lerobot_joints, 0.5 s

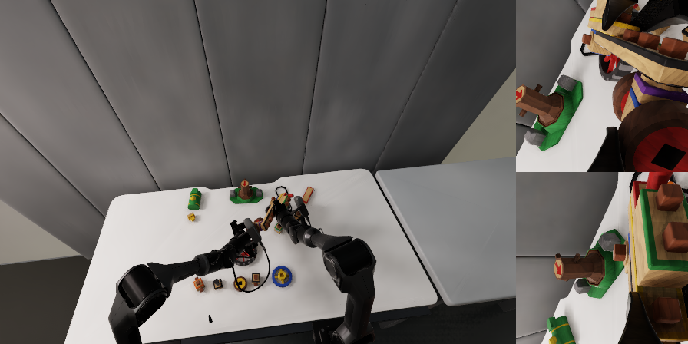R joints 18 108 -52 10 -15 69, 460 -157 131, 79 18 -59, -50 -36 -78, 31. L joints -48 108 -60 -45 -20 77, 372 -46 147, 68 -48 -55, -73 -46 -51, 51. Camera -75 -47 1007, 65 -4 -76, -9 -100 -3
{"right_j1.pos": 17.7, "right_j2.pos": 107.9, "right_j3.pos": -51.7, "right_j4.pos": 10.0, "right_j5.pos": -14.8, "right_j6.pos": 68.5, "right_grip.pos": 31, "left_j1.pos": -47.9, "left_j2.pos": 108.3, "left_j3.pos": -59.9, "left_j4.pos": -44.6, "left_j5.pos": -19.9, "left_j6.pos": 76.7, "left_grip.pos": 52}

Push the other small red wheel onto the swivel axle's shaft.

{"right_j1.pos": 18.6, "right_j2.pos": 107.5, "right_j3.pos": -51.7, "right_j4.pos": 9.3, "right_j5.pos": -14.7, "right_j6.pos": 69.4, "right_grip.pos": 0, "left_j1.pos": -46.9, "left_j2.pos": 109.1, "left_j3.pos": -61.4, "left_j4.pos": -44.5, "left_j5.pos": -17.0, "left_j6.pos": 77.5, "left_grip.pos": 11}
